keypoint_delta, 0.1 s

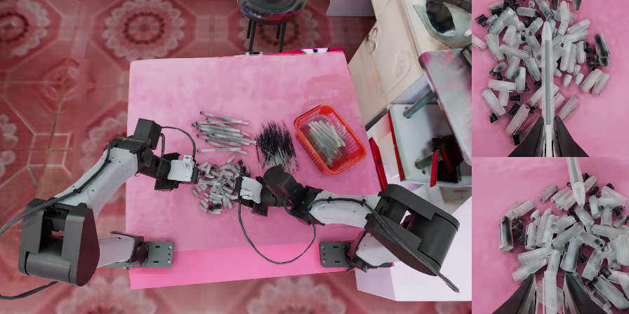R 15 825 162, -80 59 11, 14 0 99, 23. L -129 795 204, 59 80 -8, -12 -1 -99, 9. Camera 862, 1 94 33, 100 -1 0

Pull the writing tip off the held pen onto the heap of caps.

R477481517498499496499499505 L500500500501500509499500492
